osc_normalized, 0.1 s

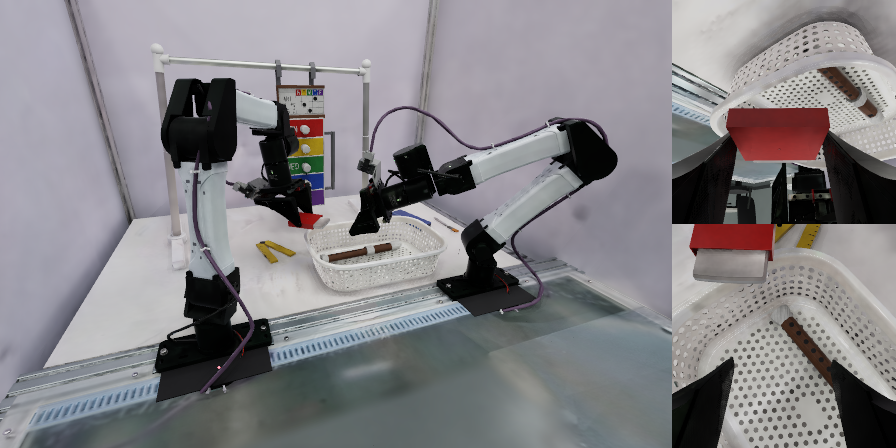R 166 -48 139, 54 73 -41, 80 -60 0, 73. L 217 85 154, -10 -14 -99, 78 -63 1, 63. Camera -499 243 456, 86 -30 -40, -33 -94 0

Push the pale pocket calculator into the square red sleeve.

[-0.001, -0.002, 0.001, 0.000, 0.000, 0.000, -0.66, 0.017, 0.056, -0.006, 0.003, -0.009, -0.047, 0.51]
